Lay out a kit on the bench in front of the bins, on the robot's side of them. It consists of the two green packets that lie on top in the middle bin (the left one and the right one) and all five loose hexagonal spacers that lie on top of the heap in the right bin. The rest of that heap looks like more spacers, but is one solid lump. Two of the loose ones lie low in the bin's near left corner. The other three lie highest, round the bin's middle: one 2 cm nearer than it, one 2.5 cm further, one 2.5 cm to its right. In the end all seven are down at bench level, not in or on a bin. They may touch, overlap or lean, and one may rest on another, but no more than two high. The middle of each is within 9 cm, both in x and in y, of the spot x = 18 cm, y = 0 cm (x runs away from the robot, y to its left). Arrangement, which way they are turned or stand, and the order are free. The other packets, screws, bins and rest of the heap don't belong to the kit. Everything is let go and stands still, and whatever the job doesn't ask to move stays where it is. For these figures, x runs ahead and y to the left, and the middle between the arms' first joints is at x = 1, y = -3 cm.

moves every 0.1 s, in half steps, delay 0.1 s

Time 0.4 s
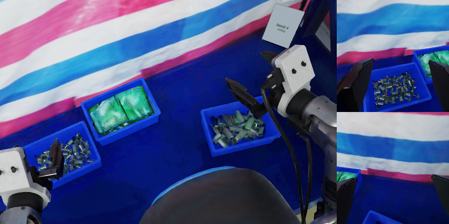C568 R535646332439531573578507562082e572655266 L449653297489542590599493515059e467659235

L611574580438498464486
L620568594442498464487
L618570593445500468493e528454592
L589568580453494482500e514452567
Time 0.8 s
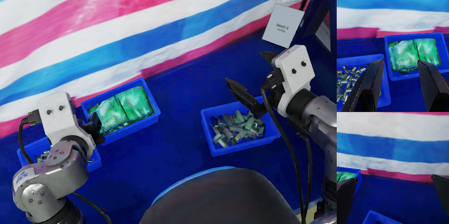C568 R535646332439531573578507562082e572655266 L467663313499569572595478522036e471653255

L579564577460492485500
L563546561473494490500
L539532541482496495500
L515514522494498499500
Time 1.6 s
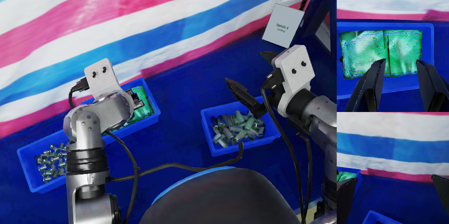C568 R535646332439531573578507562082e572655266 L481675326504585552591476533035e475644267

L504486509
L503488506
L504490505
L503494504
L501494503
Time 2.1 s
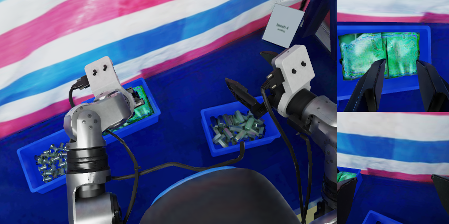C568 R535646332439531573578507562082e572655266 L481674327504585553592476532035e475643267

hold
hold
hold
L498512508503500504500
L493522517504498509500
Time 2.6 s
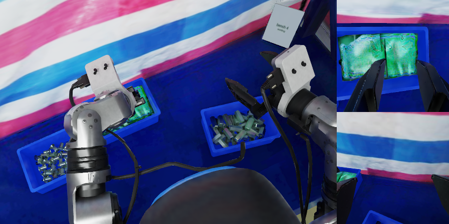C568 R535646332439531573578507562082e572655266 L481673327504584554592475531035e475643268

L487542529508496515500
L483554536509494521500
L484548530508494518500
L484536521508496515500
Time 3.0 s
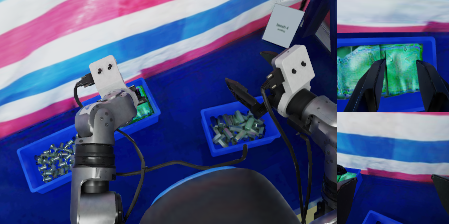C568 R535646332440531573578507562082e572655266 L480680332497582558593481532035e476642268

L493520510504498509500
L493508505
hold
hold
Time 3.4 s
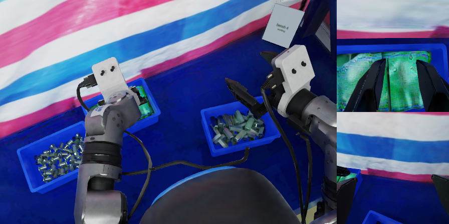C568 R535646332440531573578507562082e572655266 L479683334493580559593484533035e478642269

hold
hold
hold
hold
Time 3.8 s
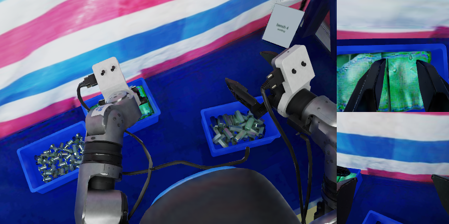C568 R535646332440531573578507562082e572655266 L479683334492580559593485533035e478642269

hold
L500508500
L502516501
L502522501
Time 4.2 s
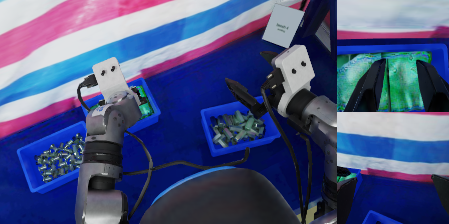C568 R535646332440531573578507562082e572655266 L479684334492580559593485533035e478642269

L499522502
L503518499499500497500
L506514497498502495500
L511512497500502487500
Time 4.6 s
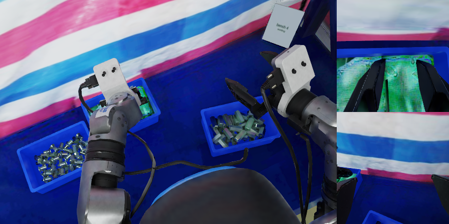C568 R535646332440531573578507562082e572655266 L479686335493579561593484532035e479641270

L512510499502500479500
L509508500505500473500
L504506500504498471500
L509504500504500480500
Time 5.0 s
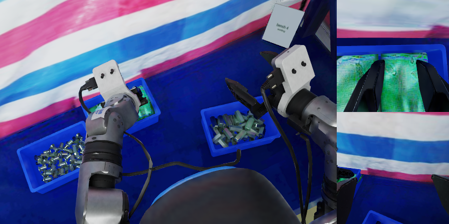C568 R535646332440531573578507562082e572655266 L481687335502578563591473531035e478641269

L509502500502500488500
L507496499501500494500
L506490497499500493500
L506484497500500496488
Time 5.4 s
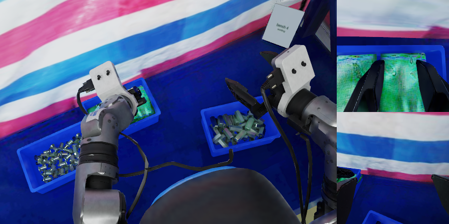C568 R535646332440531573578507562082e572655266 L481687335506577563590468531035e477642269

L506480497500500496488
L505478498500500496486
L505478498501500494491
L504484497501500494489
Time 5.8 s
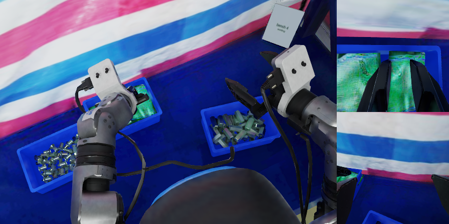C568 R535646332440531573578507562082e572655266 L481684335506577563590468531018e476642268

L504486497502500496493
L501490498500500496488
L499490497500500496491
L496482498500500496494
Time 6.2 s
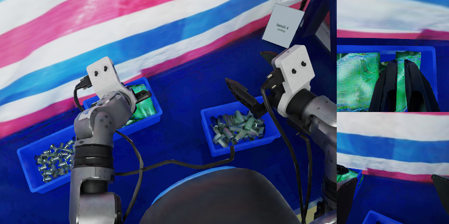C568 R535646332440531573578507562082e572655266 L481682335506577563589467531007e475643268

L495470502501500498494
L493460501501500498495
L491448500
L494462499
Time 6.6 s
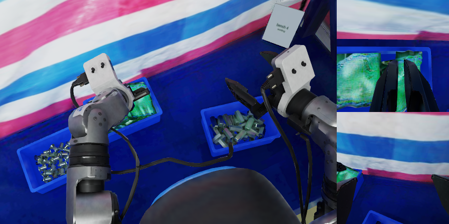C568 R535646332440531573578507562082e572655266 L480677334507578563589468531006e475642268

L497478501
L499490502
L499492502
L499494502
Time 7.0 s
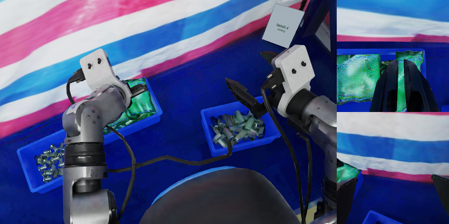C568 R535646332440531573578507562082e572655266 L480674334507577563589467530006e474641268

L499494502
L499494502
L499496502
hold
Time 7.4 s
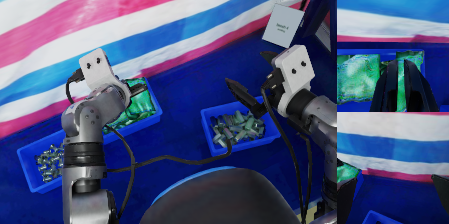C568 R535646332440531573578507562082e572655266 L479674334507577563589466530006e474641268

hold
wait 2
L503488474501506498495
L502474449504512497495
L507476406508526493495
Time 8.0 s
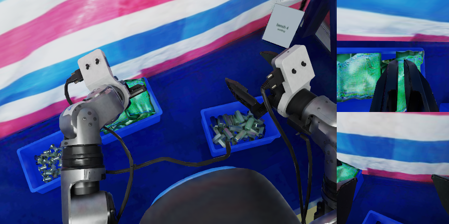C568 R535646332440531573578507562082e572655266 L479673332509577563589466529006e473643266

L511482379512538491495
L513486362516546488495
L516482361516548488495
L518492362514546487495
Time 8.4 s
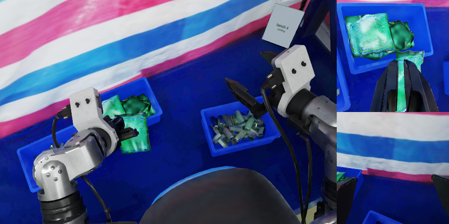C568 R535646332440531573578507562082e572655266 L478672311526573563591460509006e468654251

L519500365510544485495e462514389
L516522374500536484495e470506391
L511540383491530486495
L511560395481520485495
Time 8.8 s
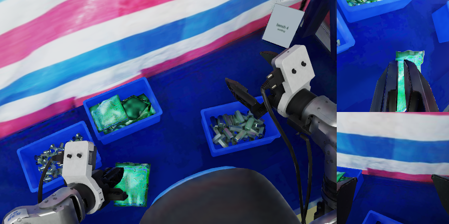C568 R535646332440531573578507562082e572655266 L480673288547568557586452486006e462656232

L498578399473514490495
L498574419475508491495e472462421
L503568436480508491495
L507546465489502492495
